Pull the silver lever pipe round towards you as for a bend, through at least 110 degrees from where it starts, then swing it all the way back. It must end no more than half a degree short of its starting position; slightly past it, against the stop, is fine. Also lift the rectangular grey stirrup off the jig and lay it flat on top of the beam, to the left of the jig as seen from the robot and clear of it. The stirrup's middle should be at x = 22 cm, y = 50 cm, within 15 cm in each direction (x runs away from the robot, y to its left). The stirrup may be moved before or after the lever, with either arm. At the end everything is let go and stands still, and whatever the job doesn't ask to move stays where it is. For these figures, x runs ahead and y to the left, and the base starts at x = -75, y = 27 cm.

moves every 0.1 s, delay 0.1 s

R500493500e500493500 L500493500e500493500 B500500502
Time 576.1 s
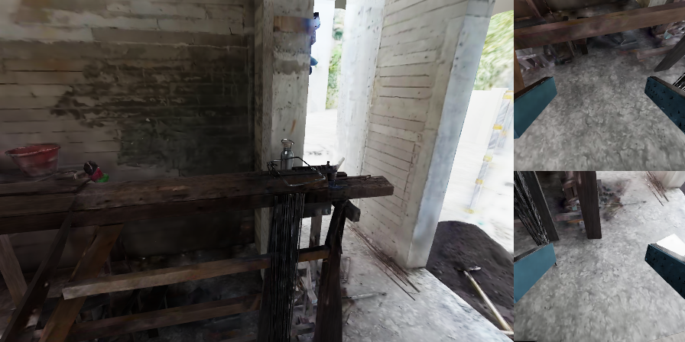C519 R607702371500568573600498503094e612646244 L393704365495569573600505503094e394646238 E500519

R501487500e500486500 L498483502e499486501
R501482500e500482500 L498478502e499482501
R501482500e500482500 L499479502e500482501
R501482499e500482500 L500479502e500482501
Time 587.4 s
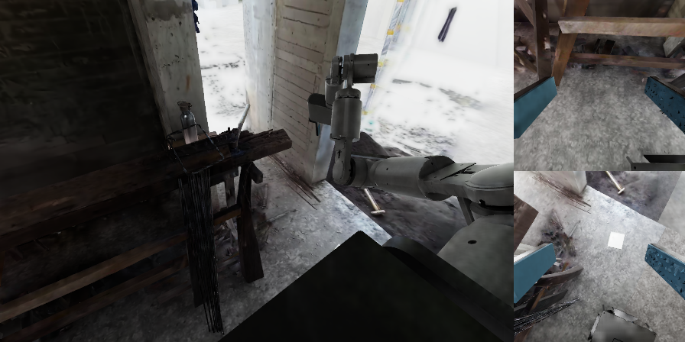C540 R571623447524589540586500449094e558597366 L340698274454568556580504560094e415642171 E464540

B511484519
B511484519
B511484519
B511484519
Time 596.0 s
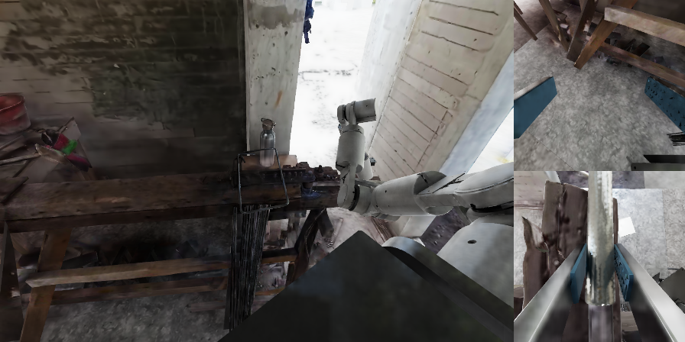C540 R604658416546589495501494400025e562612357 L340698274454568556580504560094e415642171 E464540

R489497443498530499490
R481497445498530499490
R476497447499530499490
R470497451499531499490
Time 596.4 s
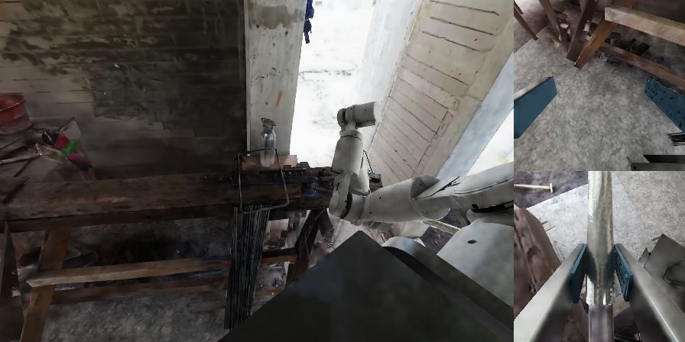C540 R599657392541587473457492410025e555614353 L340698274454568556580504560094e415642171 E464540

R465497454498531499490
R464496462498527499490e466488492
R465497470499524499490e464485493
R475498481500517499490
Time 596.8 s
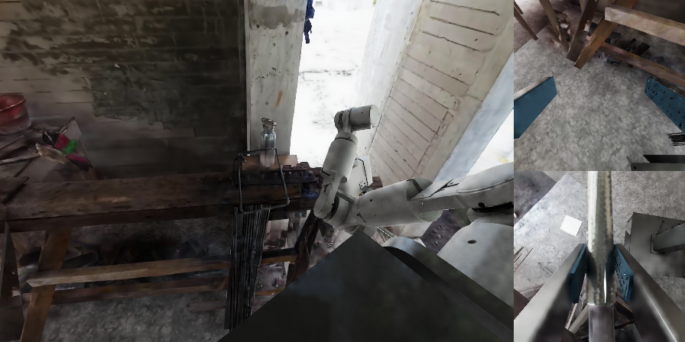C540 R585656374527586457424491435025e546613350 L340698274454568556580504560094e415642171 E464540

R485498489500510499490
R493499495500504500490
R498499499e493494500
Re494494501
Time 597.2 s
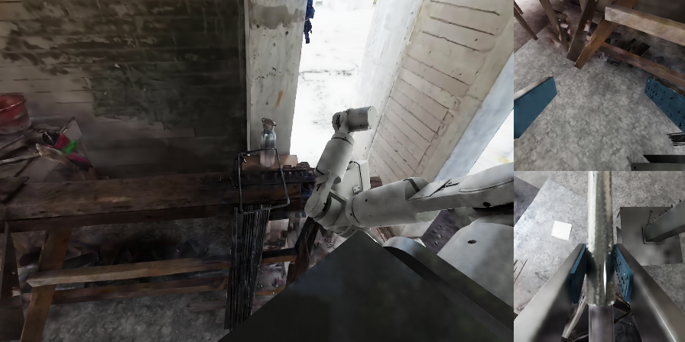C540 R579656370522586454417491445025e540610348 L340698274454568556580504560094e415642171 E464540

hold
hold
hold
R506500503500498499490
R511500506500495499490
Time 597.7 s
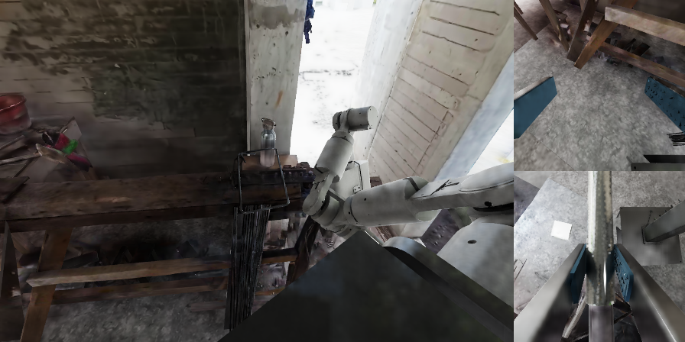C540 R580656370522586454418491444025e540610349 L340698274454568556580504560094e415642171 E464540

R522501516500487500490
R530502524501481500490
R535502535502475500490e514501507
R536502542502472500490
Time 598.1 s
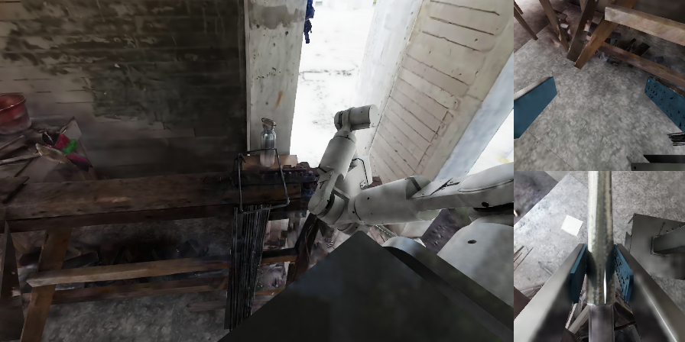C540 R591656380533586462436491424025e545611351 L340698274454568556580504560094e415642171 E464540

R533502548502471500490
R528502550502471501490
R521502553502471501490
R516502555501471500490
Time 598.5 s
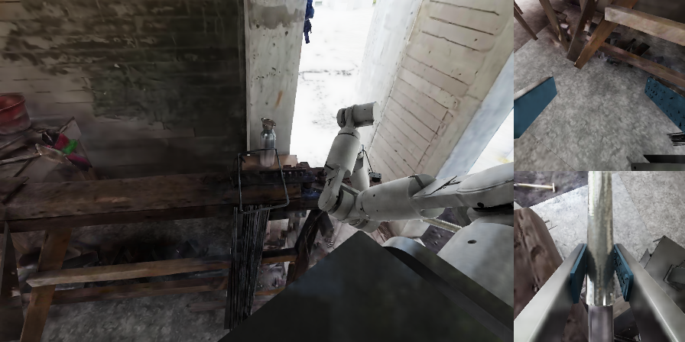C540 R602658402545588482475493403025e551611355 L340698274454568556580504560094e415642171 E464540

R509501557501471501490
R503501557502471501490
R496500557502471501490
R491500557502471501490
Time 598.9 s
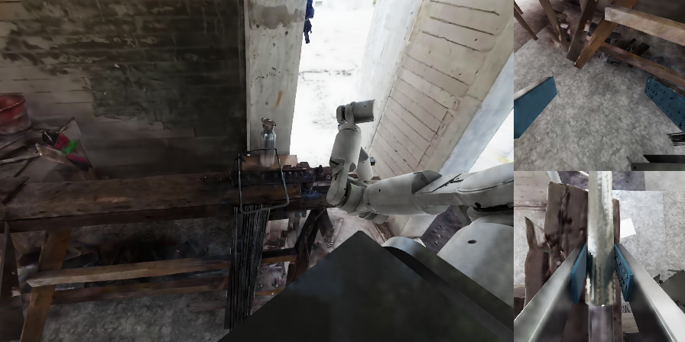C540 R604659423547588502513495401025e556609358 L340698274454568556580504560094e415642171 E464540

R484500555502471501490
R478500553502471501490
R471499550502470501490e510492508
R467499547501470501490e509491508
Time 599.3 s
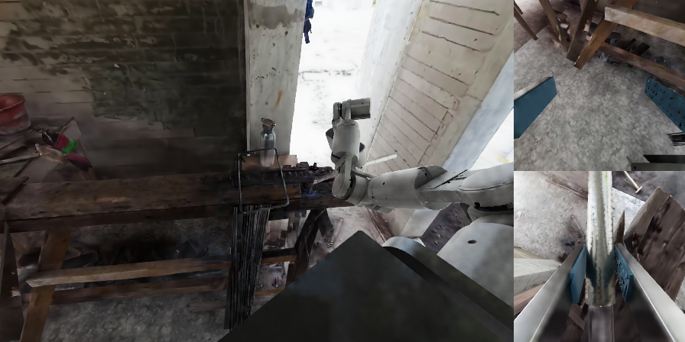C540 R596659446540589523554498416025e559606362 L340698274454568556580504560094e415642171 E464540

R465499539501473501490
R464498534501475501490
R471498523501481501490
R479498515501487501490
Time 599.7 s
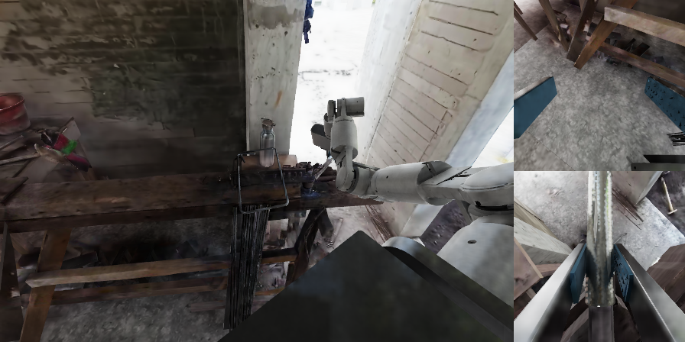C540 R580659462526589539583500445025e561602365 L340698274454568556580504560094e415642171 E464540

R486499508500491500490
R488499507500493500490
R494499503500496500490
R498499501
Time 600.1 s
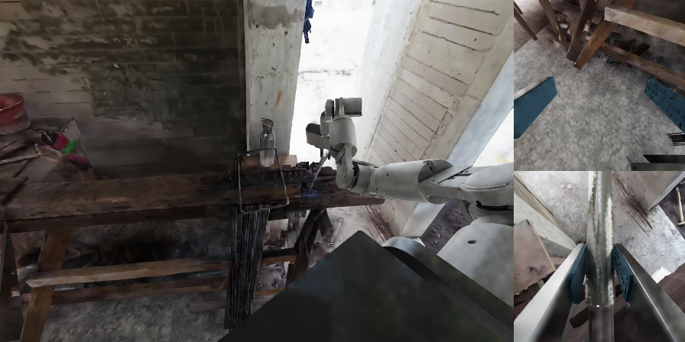C540 R576659465522588541588500452025e561601365 L340698274454568556580504560094e415642171 E464540

hold
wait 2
R499499500500499500528
R499499500500500500528
R500499501500500500523
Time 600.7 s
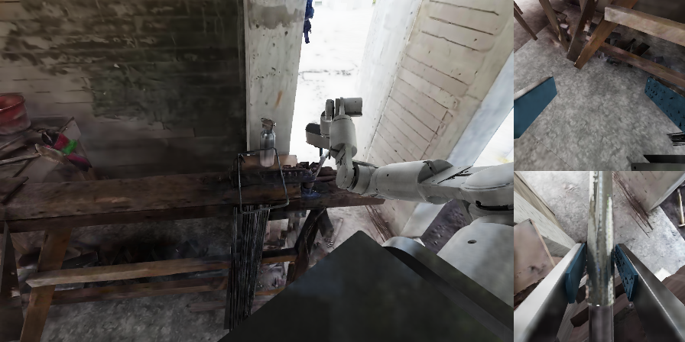C540 R576658465522588542588501453042e561601365 L340698274454568556580504560094e415642171 E464540

R500500500500500500509
hold
hold
hold
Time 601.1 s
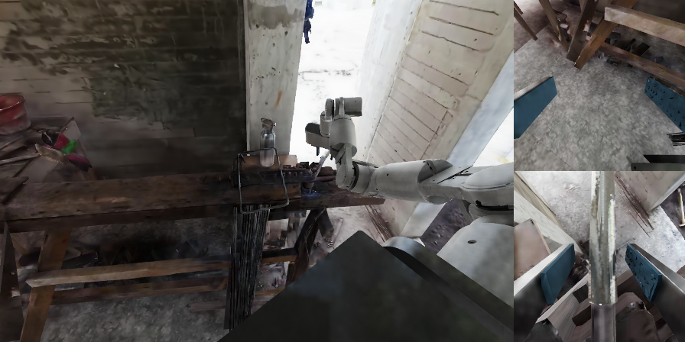C540 R575658465521588542588501453052e561601365 L340698274454568556580504560094e415642171 E464540

R500493500
R499487499
R498473497
R498461496
R491452491500498500500
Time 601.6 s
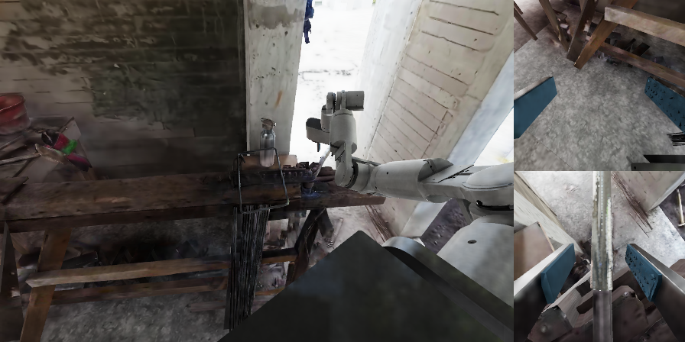C540 R575648464521588541588501453052e559599366 L340698274454568556580504560094e415642171 E464540

R485448486500496500500
R472456478500492500500
R463466472500489500500
R455480468500487500500
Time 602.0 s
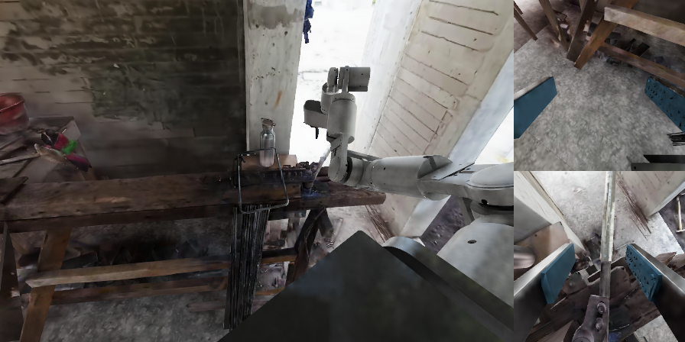C540 R565629455517588544593500463052e553597364 L340698274454568556580504560094e415642171 E464540

R453488466500486500500
R451492465500485500500
R452492465500485500500
R452492465500485500500
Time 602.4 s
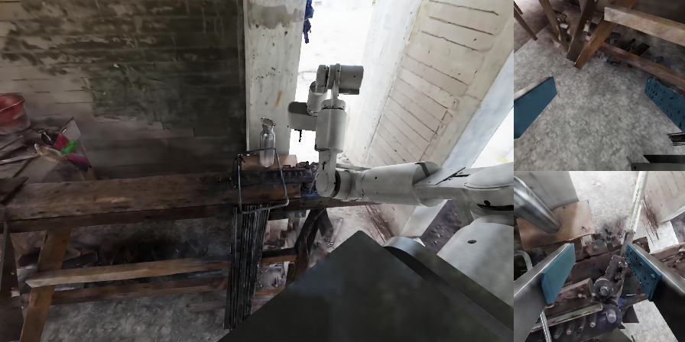C540 R547625442509588546598500482052e547602358 L340698274454568556580504560094e415642171 E464540

R451492465500485500500
R457493469500487500500
R463493473500489500500e493503492
R475495481500492500500e497501496
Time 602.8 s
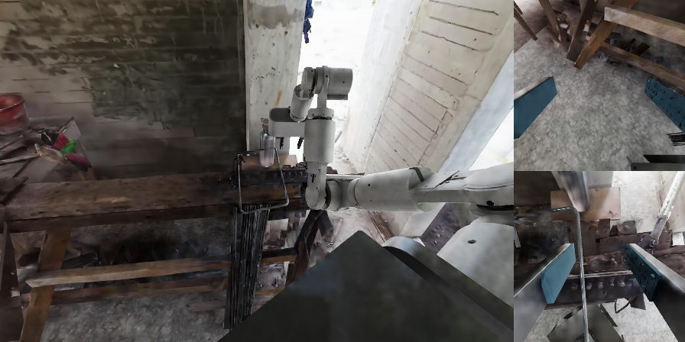C540 R527621427498588547600500504052e540605352 L340698274454568556580504560094e415642171 E464540

R485497489500495500500
R493499495
R498499499
hold
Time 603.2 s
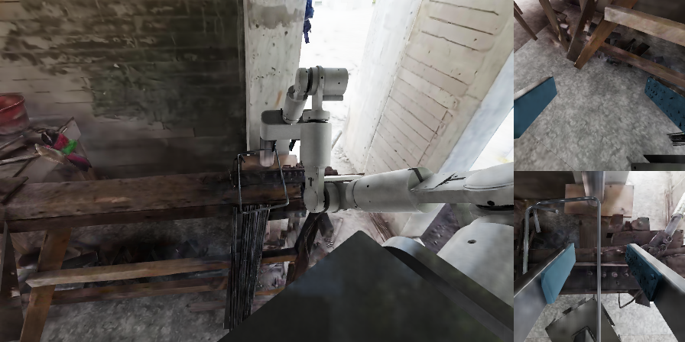C540 R523621424496588547600500508052e539606351 L340698274454568556580504560094e415642171 E464540

hold
R500505501501500500480
R500511502502500500480
R499525505504500501489
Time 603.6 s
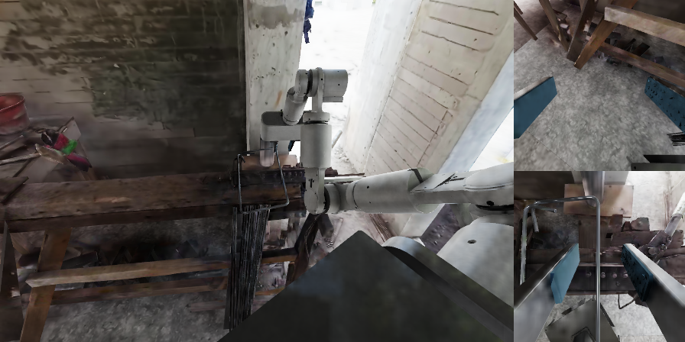C540 R523622424497588548600499508039e540607349 L340698274454568556580504560094e415642171 E464540

R499536507506501501500
R499537505504501500500
R499534503502500500500
R500524501e512515490
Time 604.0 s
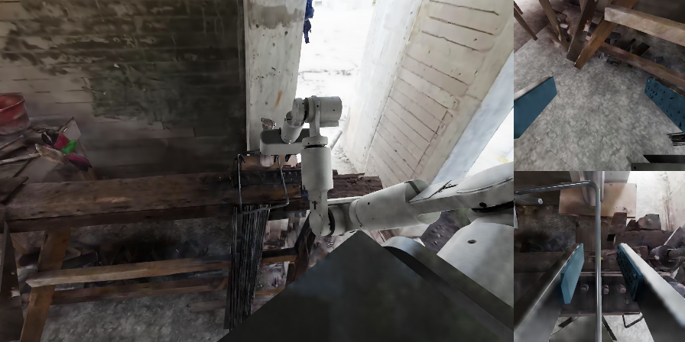C540 R522637427496584554600500508033e544618342 L340698274454568556580504560094e415642171 E464540

R501516499e511510495
R501507500
hold
hold
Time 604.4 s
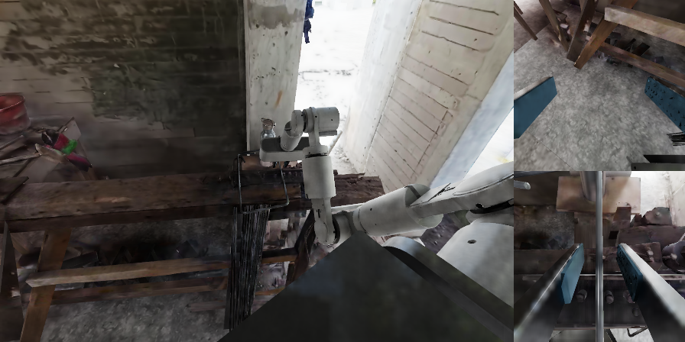C540 R522641427496584554600500508033e546621340 L340698274454568556580504560094e415642171 E464540

hold
R500499500500500500467
R500499500500500500467
R500500500500500500477
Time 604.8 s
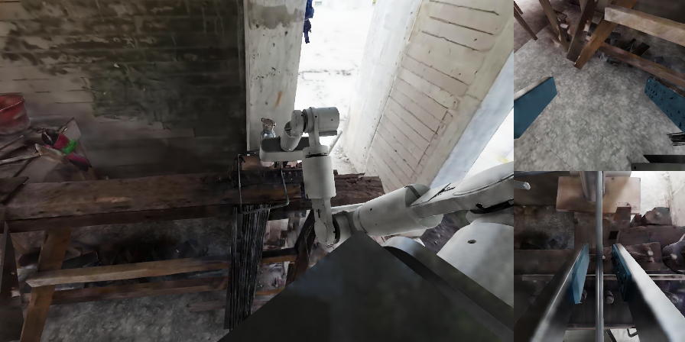C540 R522641427496584554600500508016e546621340 L340698274454568556580504560094e415642171 E464540

R500500500500500500491
R500499500500500500495
R500500500500500500495
R500500500500500500495
R500492500
R500485500500500502495
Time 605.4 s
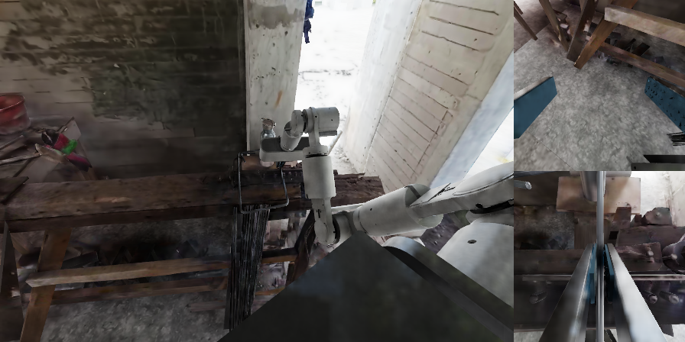C540 R522641427496584554600500508006e546620341 L340698274454568556580504560094e415642171 E464540

R499472500500500504495
R499461500501500505495
R499467501501500504495
R500478501500500503495
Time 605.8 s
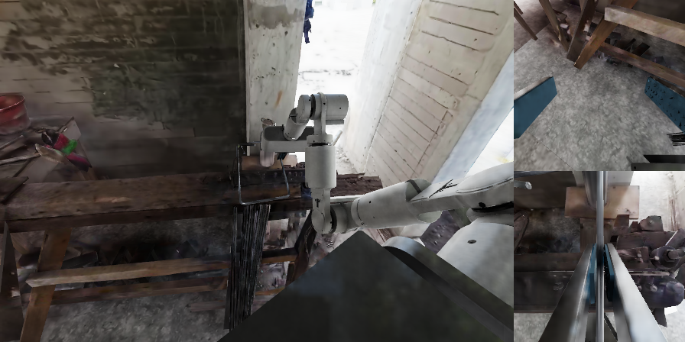C540 R522630426492584554600505508006e545616344 L340698274454568556580504560094e415642171 E464540

R500489501e504494508
R500496501e505499504
hold
hold
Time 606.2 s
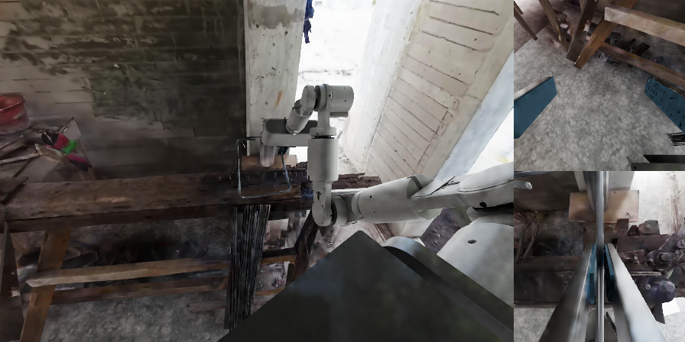C540 R522626427490584553599507508006e545613347 L340698274454568556580504560094e415642171 E464540

hold
R493500499
R486500499
R468500497500498500495
R454500495500497500495
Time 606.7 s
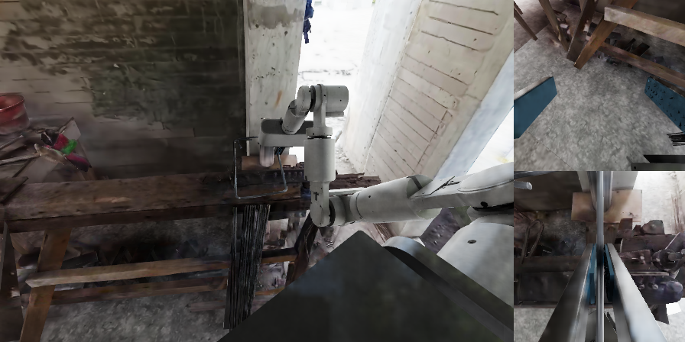C540 R518626426490584554599507508006e542612346 L340698274454568556580504560094e415642171 E464540

R442500494500496500495
R437500494500496500495
R435500493501496501495
R435499493501497501495
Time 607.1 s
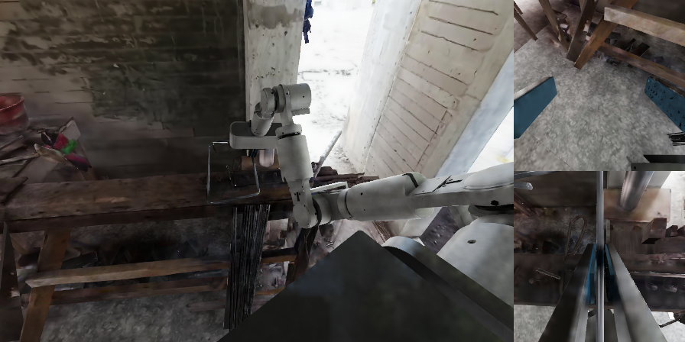C540 R494627423487584553599507513006e531607342 L340698274454568556580504560094e415642171 E464540

R435500493500497500495
R434499493500496500495e477470498
R436502493501496500495e481469500
R439504495501496500495
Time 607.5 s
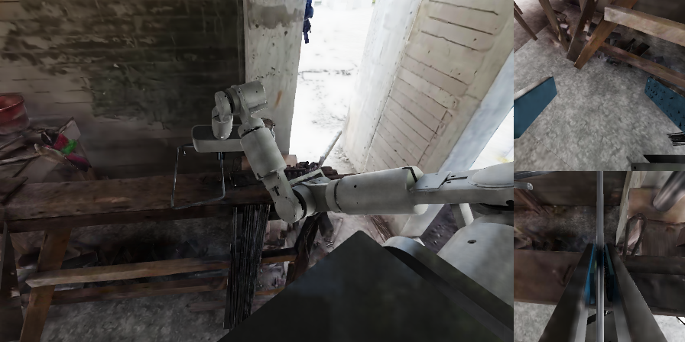C540 R467628420485584552598507517006e521597338 L340698274454568556580504560094e415642171 E464540

R451517496
R462529497
R478530499
R490525500e503496506
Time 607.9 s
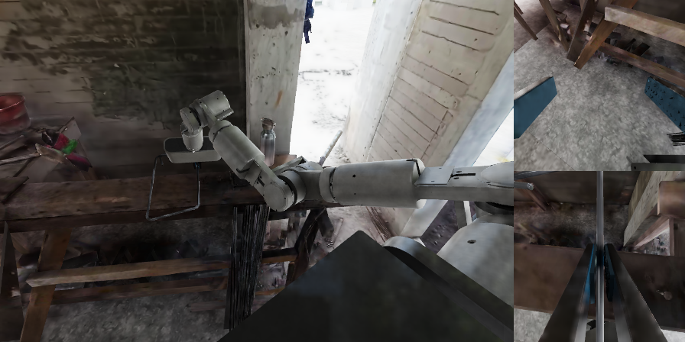C540 R448638418483584552598507521006e515587337 L340698274454568556580504560094e415642171 E464540

R496517501e505500507
R500511502
R500505501
hold
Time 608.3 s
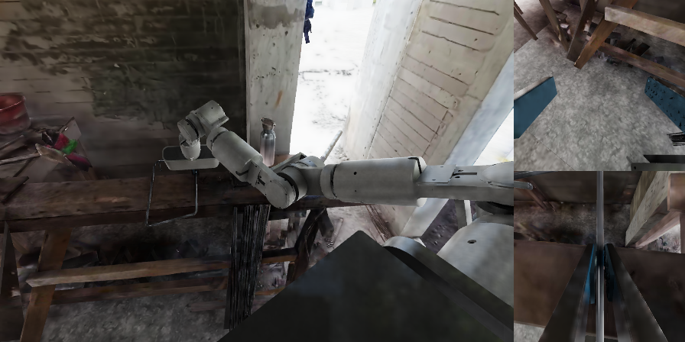C540 R446644419483583552598507521006e516587339 L340698274454568556580504560094e415642171 E464540

hold
hold
R500500500500499500530
R500500500500499500530
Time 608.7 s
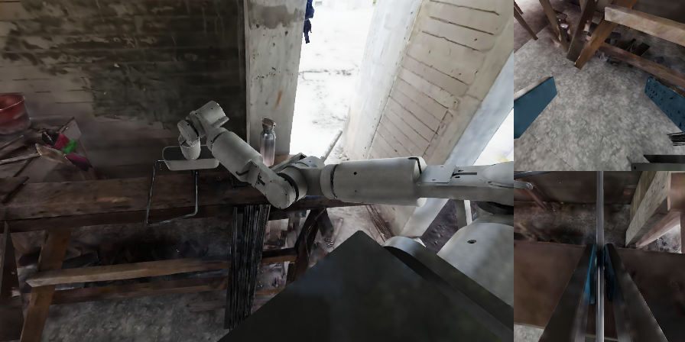C540 R446644419482583552598507521013e516587339 L340698274454568556580504560094e415642171 E464540

R500500500500500500522
R500499500500500500509
hold
hold
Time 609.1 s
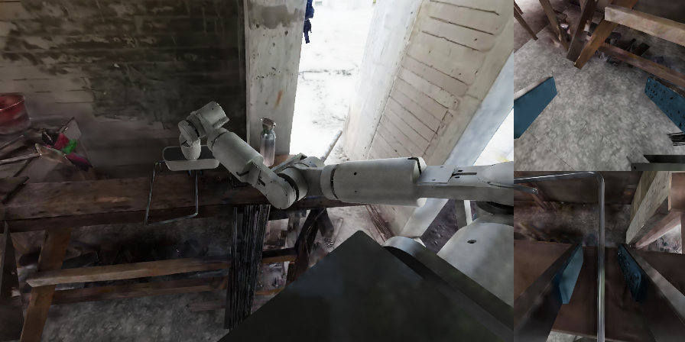C540 R446644419482583552597508521035e516586339 L340698274454568556580504560094e415642171 E464540

hold
R500492500
R500484500
R500468500
R500456500
R499463500
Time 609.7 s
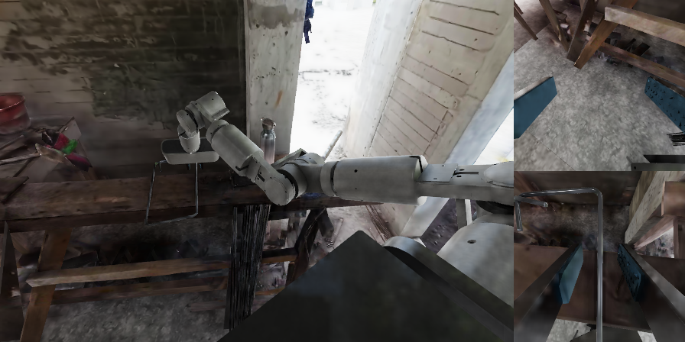C540 R446633419483583553598507521035e515583340 L340698274454568556580504560094e415642171 E464540

R499475500e501485508
R500488500e502491507
R501496501
hold
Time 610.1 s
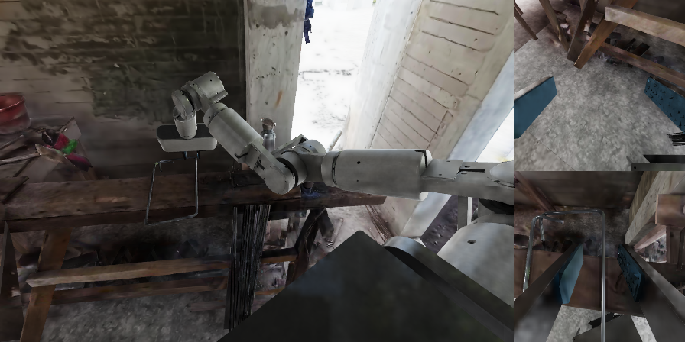C540 R446625419482583553597508521035e515579341 L340698274454568556580504560094e415642171 E464540

hold
hold
hold
hold
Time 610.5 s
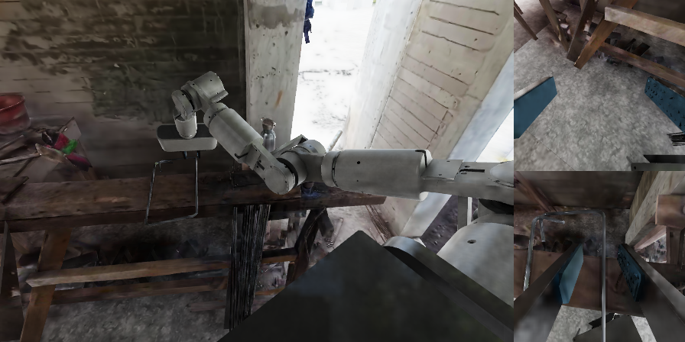C540 R446626419482583553597508521035e515579341 L340698274454568556580504560094e415642171 E464540

hold
hold
hold
hold
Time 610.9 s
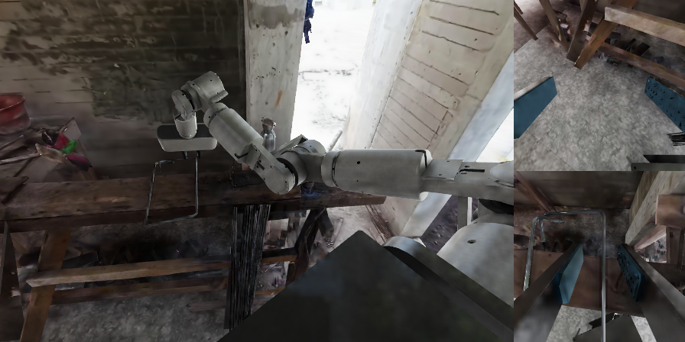C540 R446626419482583553597508521035e515579341 L340698274454568556580504560094e415642171 E464540

hold
hold
hold
hold
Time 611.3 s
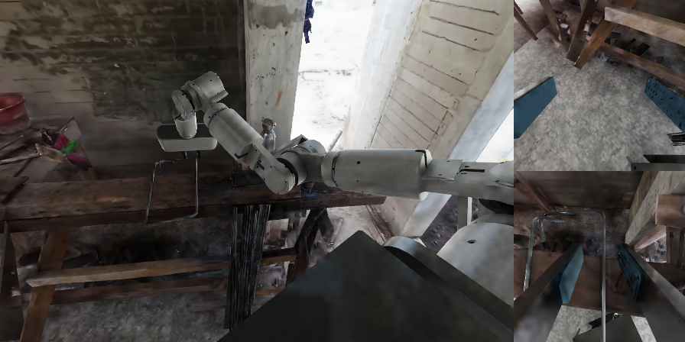C540 R446626419482583553597508521035e515579341 L340698274454568556580504560094e415642171 E464540

done
